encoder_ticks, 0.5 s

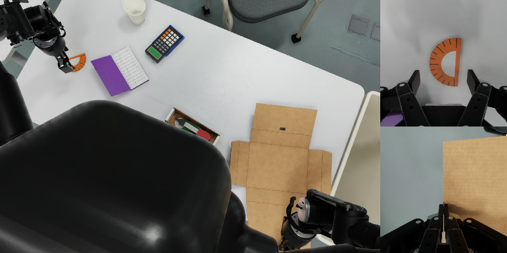R joints 56 -56 -35 106 10 -25 -44, 22 -395 101, -49 -16 -86, 81 28 -51, 3. L joints -71 47 46 -56 105 -13 -31, 267 499 53, 0 0 -100, 69 73 0, 71. Camera 89 -55 1047, 15 7 -99, 44 -90 0
2690,1414,1655,3255,2164,1766,1544,3,1240,2580,2570,1408,3246,1896,1691,71

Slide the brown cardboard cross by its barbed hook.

2717,1559,1544,3182,2329,1765,1550,0,1241,2578,2571,1410,3246,1898,1690,72
